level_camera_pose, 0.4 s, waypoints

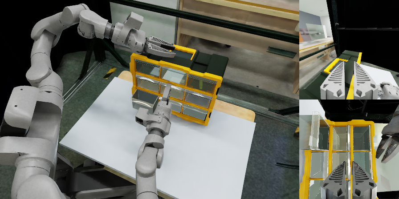R 83 700 697, 25 0 97, 0 -100 0, 25. L 86 539 752, 94 33 -6, -6 0 -100, 36. Camera 897, 0 74 67, 100 0 0
R521675424525500597500400500025 L522635438594533494494500400036

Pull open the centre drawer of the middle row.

R521676426525500597500400500027 L522635438594533494494500400038
